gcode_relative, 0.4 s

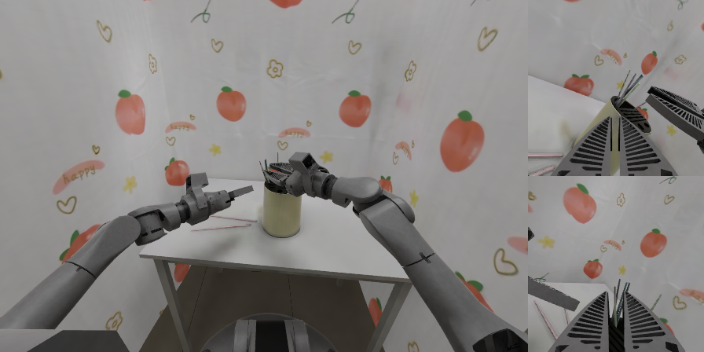R 423 -1 276, 77 62 -16, 62 -66 43, 23. L 406 76 206, 71 -69 -14, -49 -63 60, 11. Base. Camera -242 25 594, 89 -1 -46, 0 -100 0

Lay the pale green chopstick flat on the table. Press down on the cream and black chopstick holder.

T1 G91 G1 X0.1 Y0.2 Z-0.4 A-0.2 B0.0 C0.0 S23.8
T2 G91 G1 X12.4 Y-52.9 Z6.9 A14.0 B-15.1 C-16.4 S11.0
